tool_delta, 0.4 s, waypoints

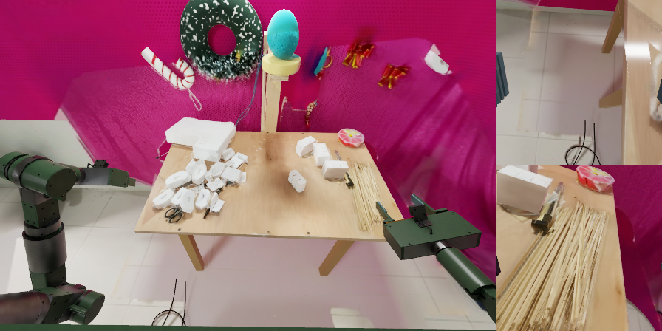R 407 494 334, 2 32 95, 96 -28 8, 86. L -399 500 416, 0 83 56, 100 0 0, 86. Base. Head 0 46. Camera 608, 0 72 70, 100 0 0

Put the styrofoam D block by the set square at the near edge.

R500500500500500500500 L500500500500500500500 B513499500
